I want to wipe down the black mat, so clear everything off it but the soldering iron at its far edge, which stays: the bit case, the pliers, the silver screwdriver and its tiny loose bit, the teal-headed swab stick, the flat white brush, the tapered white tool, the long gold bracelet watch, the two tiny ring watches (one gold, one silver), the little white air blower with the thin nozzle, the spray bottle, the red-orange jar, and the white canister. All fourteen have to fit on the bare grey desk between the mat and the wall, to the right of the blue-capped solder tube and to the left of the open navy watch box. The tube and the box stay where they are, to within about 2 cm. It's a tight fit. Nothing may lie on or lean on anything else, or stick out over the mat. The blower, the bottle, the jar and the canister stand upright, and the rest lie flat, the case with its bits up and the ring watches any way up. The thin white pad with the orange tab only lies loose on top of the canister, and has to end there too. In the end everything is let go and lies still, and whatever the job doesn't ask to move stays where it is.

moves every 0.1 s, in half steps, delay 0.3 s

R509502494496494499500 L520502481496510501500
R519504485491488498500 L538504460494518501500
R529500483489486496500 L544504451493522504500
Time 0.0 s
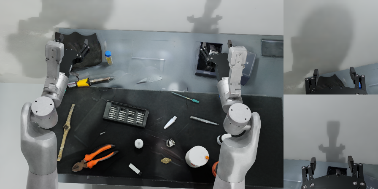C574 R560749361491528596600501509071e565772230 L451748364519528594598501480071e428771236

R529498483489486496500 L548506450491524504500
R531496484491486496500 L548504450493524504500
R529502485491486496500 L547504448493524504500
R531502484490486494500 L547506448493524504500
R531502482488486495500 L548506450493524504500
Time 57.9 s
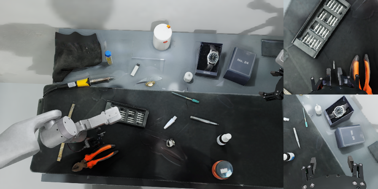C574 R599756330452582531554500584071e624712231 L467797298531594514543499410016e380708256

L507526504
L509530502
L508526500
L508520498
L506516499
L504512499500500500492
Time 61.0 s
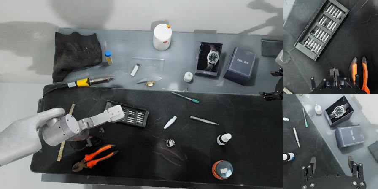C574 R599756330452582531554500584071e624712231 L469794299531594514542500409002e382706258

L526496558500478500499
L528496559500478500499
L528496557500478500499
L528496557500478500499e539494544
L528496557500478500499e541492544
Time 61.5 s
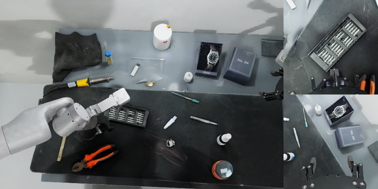C574 R599756330452582531554500584071e624712231 L474793311528594520558500418002e387708266

L526494564502478501499
L529494561500478500499
L529496561500478500499
L529498561502476500499
L528504559502476500499
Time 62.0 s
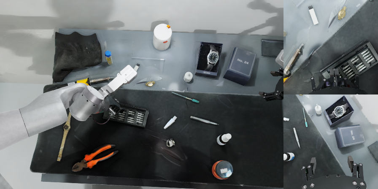C574 R599756330452582531554500584071e624712231 L482792325523594525573500432002e398708276

L528510557500478500499
L524526550500478500499
L523536544500478500499
L511542522498486500499
L504542507498492500499
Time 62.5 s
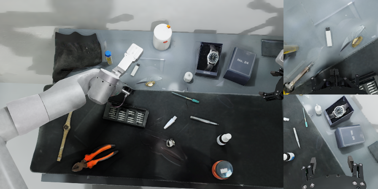C574 R599756330452582531554500584071e624712231 L489793341518594530586500449002e410710284

L498538500e505532497
L499530496e503528495
L499522496
L500516500
L500510500500500500514
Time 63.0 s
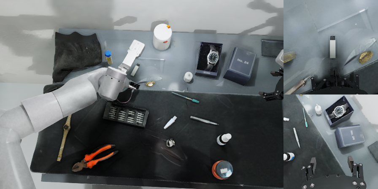C574 R599756330452582531554500584071e624712231 L491802345514594531591500458002e416716286

L498506499500500500506
hold
L498504499
L498504500
L498504500
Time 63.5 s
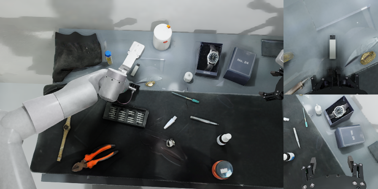C574 R599756330452582531554500584071e624712231 L491804345514594531591500458007e417718286

hold
L498500500500500500506
L498498500500500500506
L498492500
L500486500
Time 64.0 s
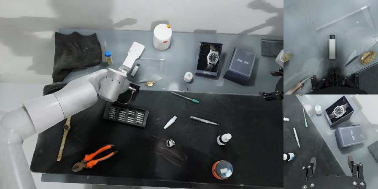C574 R599756330452582531554500584071e624712231 L491804345515594531591500458005e417718286

L500472502
L500462502
L499452504
L499446504
L501464504
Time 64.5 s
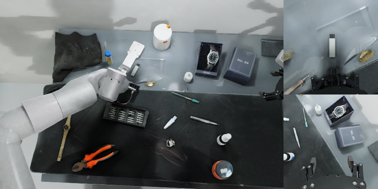C574 R599756330452582531554500584071e624712231 L491801345514594531591500458010e416717286

L501486504e498506499
Le500510498
hold
hold
hold
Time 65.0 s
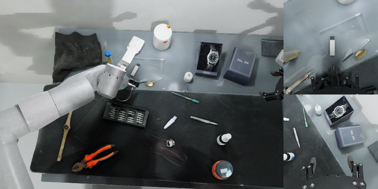C574 R599756330452582531554500584071e624712231 L491794345515594531591500458010e414714286

L480498484500496500500
L460500469500494500500
L449504461500492500500
L447504457500492500500
L446504455498492500500
L447506457498492500500e449514459
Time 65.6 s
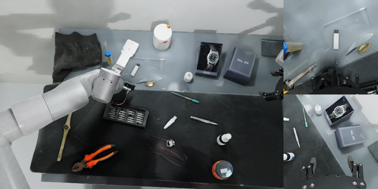C574 R599756330452582531554500584071e624712231 L486793341514594532592500461010e409715283

L449506457500492500507e451516456
L448506455500492498507
L449502457500492500511
L447502459500492500508
L449504457500492500511
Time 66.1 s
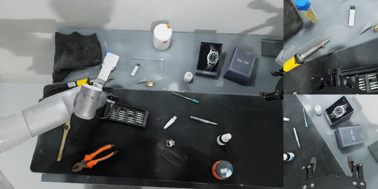C574 R599756330452582531554500584071e624712231 L472794330511594533595500468014e396716273

L447506457498492500508
L447506457498492500510
L447504457500492500507
L448504455500492500506
L448504455500492500500
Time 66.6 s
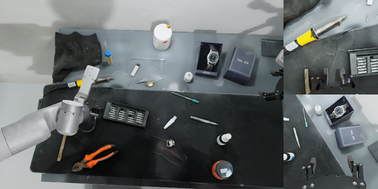C574 R599756330452582531554500584071e624712231 L458795320508594533597500475030e385714261

L469504472
L474504477498496499500
L471502474500496498500
L465504473
L481502482498498500500
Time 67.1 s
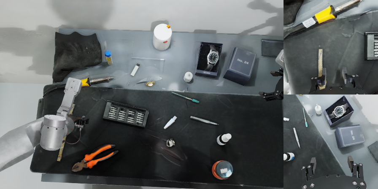C574 R599756330452582531554500584071e624712231 L447795311506594534598500481037e377711249

L486502485498496500500
L486502485
L484502485
L487502489500498500500
L489502488
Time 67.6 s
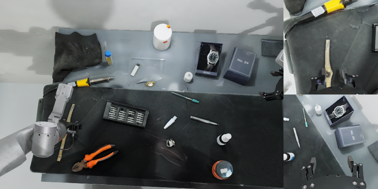C574 R599756330452582531554500584071e624712231 L441796306506594534599500484037e374709242

L489502488
L489502490500498500500
L491502490
L496502493
hold
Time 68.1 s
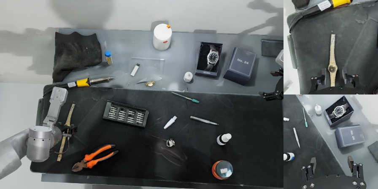C574 R599756330452582531554500584071e624712231 L437796304505594534599500485037e373708238

hold
hold
L502514501
L503526505
L505528505
L503524505
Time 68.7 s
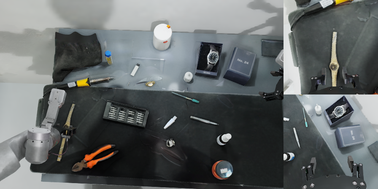C574 R599756330452582531554500584071e624712231 L436796303505594535599500486037e373708236

L503518505
L503516503
L503510503500502500489
L502506501498502500489
L502502500500500500481
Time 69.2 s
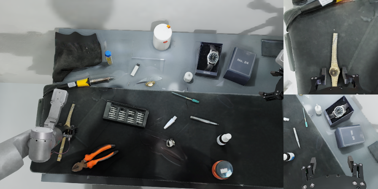C574 R599756330452582531554500584071e624712231 L437802304505594534599500486037e374710239

L502500500500500500487
L500500500500500500491
L500500500500500500491
L500500500500500500491
L500494500
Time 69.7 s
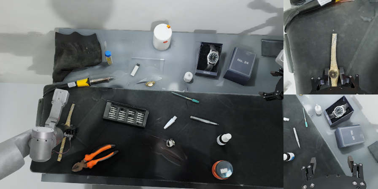C574 R599756330452582531554500584071e624712231 L437803305505594534599500485024e374710240

L500488500
L499476502
L499466504
L499456504
L499450504
L499466506
L499486506
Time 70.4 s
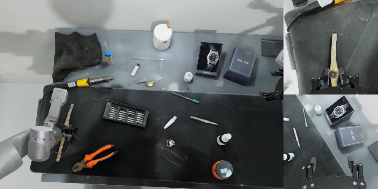C574 R599756330452582531554500584071e624712231 L437798304505594533599500485024e373709239

hold
hold
L517492519
L535488535500502500490
L550486546
L554486545502504500490
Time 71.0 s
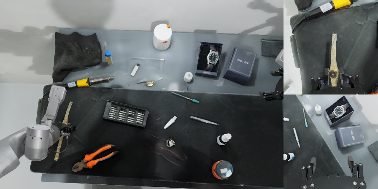C574 R599756330452582531554500584071e624712231 L437793305505594534599500486024e374708238

L557486542
L559484539502504500490
L560484537
L560486537500504500490
L560486537
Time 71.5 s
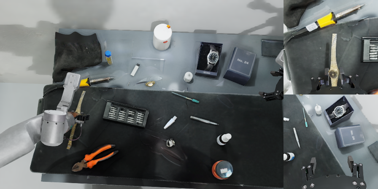C574 R599756330452582531554500584071e624712231 L449790314505594534599500483024e379711253

L560484537502504500490
L558484537
L557486540
L554484545501504498490
L552484545
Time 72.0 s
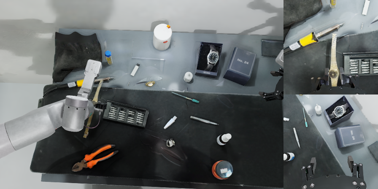C574 R599756330452582531554500584071e624712231 L464787323506594533598501480024e389713268

L547484550e549482544
L546486553500504500490e551480541
L538486557
L536488557
L533488560500502500490
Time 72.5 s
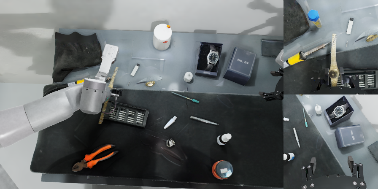C574 R599756330452582531554500584071e624712231 L477783335508594533598499478024e401711278

L531488562
L527490563502504500490
L527492563
L526498564
L527502563500502500490
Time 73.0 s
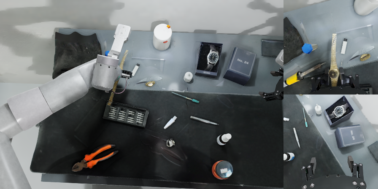C574 R599756330452582531554500584071e624712231 L485781350508594533597500476024e413710286

L529510561e565524515
L530516559500502500490e569528512
L530542538
L522552532500502500490
L511564514
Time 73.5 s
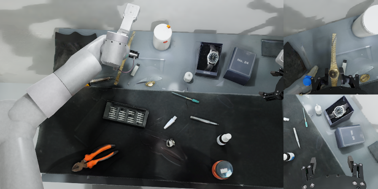C574 R599756330452582531554500584071e624712231 L491781367509594534596501473024e427711291

L506570501
L501562498
L501552496
L501538498
L501532498
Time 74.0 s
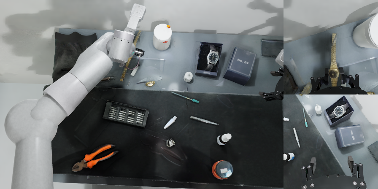C574 R599756330452582531554500584071e624712231 L495794373509594534596500472024e438717291

L501522498
L501520498
L502512500500502500514
L503506497
L501502498500500500496
